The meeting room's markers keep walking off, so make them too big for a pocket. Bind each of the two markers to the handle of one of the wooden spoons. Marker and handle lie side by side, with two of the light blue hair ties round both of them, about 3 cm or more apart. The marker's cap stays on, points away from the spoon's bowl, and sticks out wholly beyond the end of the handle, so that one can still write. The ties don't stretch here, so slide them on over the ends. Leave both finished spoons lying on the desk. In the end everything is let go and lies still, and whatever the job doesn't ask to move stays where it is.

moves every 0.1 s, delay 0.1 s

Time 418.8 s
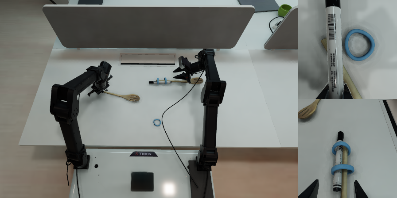C561 R537719410413550500500501600037 L427732391473594523566501575015

L501502489500488502490
L501503491500487502490
L499503491500486502490
L498502493499489502490
L498501494500489502490
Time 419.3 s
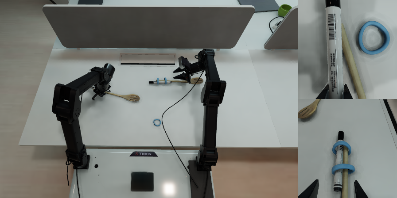C561 R537720410413550499500502600037 L429733387469594517550500586015

L498501494500487503490
L499502492499485503490
L499502492499484502490
L497501493499489502490
L497500495499495503490
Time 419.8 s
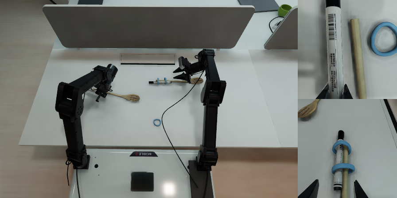C561 R537720410414550499500502600037 L430734385466594511533500595015

L497500497499498503490
L497499498
L495499498
L495499499
L497500499
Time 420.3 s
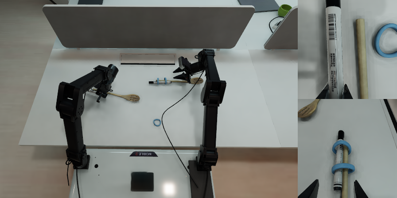C561 R537720410414550499500502600037 L430734384465593510530501595015

hold
hold
hold
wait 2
L500509503
L500518506
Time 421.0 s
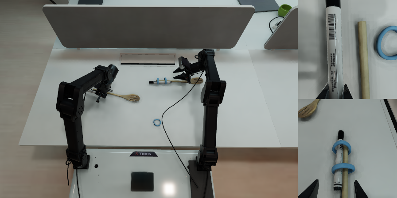C561 R537720410414550499500502600037 L429734384463593509529502596015

L500519506
L500515505
L500507503501500499514
L500504501500500499508
L500500500500500499506
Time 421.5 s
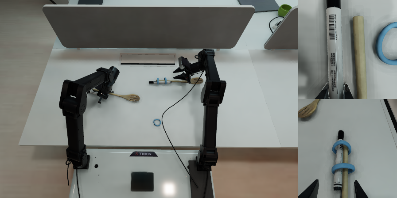C561 R537720410414550499500502600037 L430740386463593509529502596020

L500499500
L501495500
L501490500
R486500497500501500500 L501485500
R472500493500502500500 L501480499
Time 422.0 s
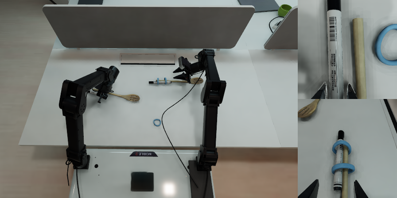C561 R537720409414550499501502600037 L430739386463593509529502596023

R462497494502503500500 L512482492503507500500
R461496496502503500500 L523485484506513502500
R464497498502504500500 L532488480507518502504
R466498497501504500500 L532489482508518502500
R465497497501504500500 L529488484509517502505
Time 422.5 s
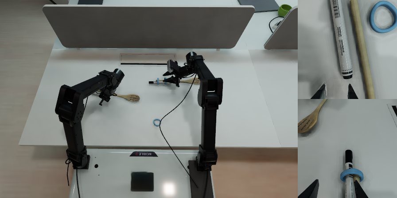C561 R520720404414551501503502600037 L437732379463591520544498590025

R464498497501504500500 L529488484509517502500
R464498496501504500505 L531489484509518502500
R464497497501504500505 L531491483508518502500
R464497497501504500505 L531493483508517502506
R464497497501504500500 L531494483509517502506
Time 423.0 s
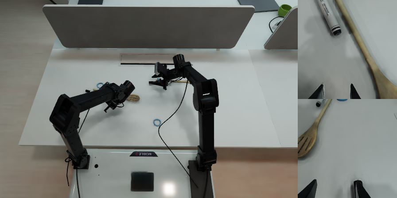C561 R503721400415552505507502600042 L451728370468586540567490574029

R464497496501504500500 L531496482509517502506
R464496497501504500500 L531497482509517502500
R464496497501504500500 L532498482509517502500
R464497496501504500500 L532498482509517502500
R464497496502504501500 L532498482508517502505
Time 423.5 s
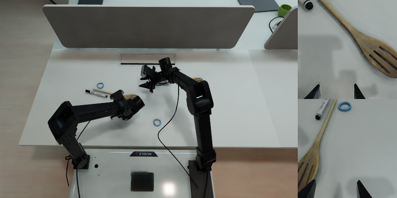C561 R485721396416553508511503599043 L466727361479579558585486551036

R464497497502504501500 L532498482508517502505
R463499497502504501500 L532498482509518502505
R463502497501504500500 L533498482509518502500
R463505497501504500505 L533498482509517502500
R464505497501504500505 L533498481508517502500
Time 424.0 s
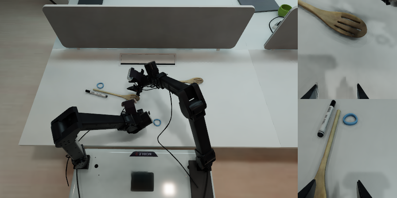C561 R468722392416554511515502599044 L481727351494570571596485523042

R464505498501504501500 L532500480508517503506
R463505498501504501500 L533499480508517502506
R465505498501504501500 L531499481508517502506
R469504498501504501500 L527499484508516502500
R478502501501503501500 L519499490506511502500
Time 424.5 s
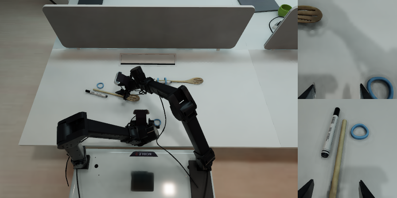C561 R452725388418555514518502598048 L495727341511562578599488495049

R482501502502503501500 L516499492505511501500
R484501502502503501500 L515498492505511501500
R486501503502503501500 L515498492505511501500
R486500502501503501505 L513498494506512501505
R489499503501503501505 L510499495506512501505
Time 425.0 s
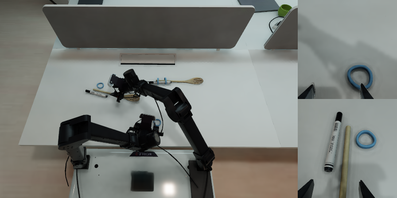C561 R444727387418555517521502598049 L501727337523557579597493477051

R492499503501503501500 L509498496505510500500
R493499503502503501500 L511496496505511500500
R492499503502503501500 L511497495505514500500
R490499503502503501500 L512497494505517500500
R490499503501503501500 L513495494506517500500
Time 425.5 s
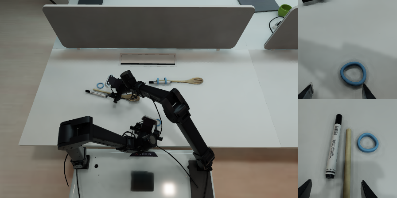C561 R441728386419556519524501597052 L504728336534551579592500461054

R493499503 L511494496504512499500
R496499504 L508495498502506498500
R498498504 L505496499500503498500
R498498504 L504497499
R498498504 L503498499
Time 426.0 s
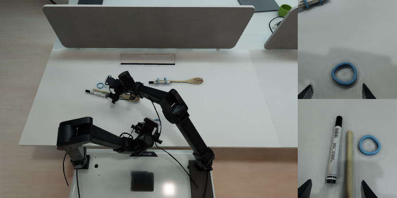C561 R440728386420556520525502597052 L506728334542549576587503450054

R498498504 L503497498
R499498503 L503498499
R499499502 L502498500
R499499502
hold
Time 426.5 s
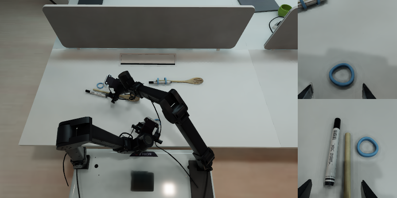C561 R439728387419555521526501596052 L507727334544548576586501449054

hold
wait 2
R493511501
R487519502
R487521500
R489516498
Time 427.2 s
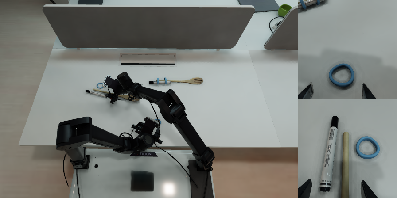C561 R437732388420555522527501596052 L507727334544548575586501449054

R491511500501499501500
R492511501
R495508500
R496506499
R497504499
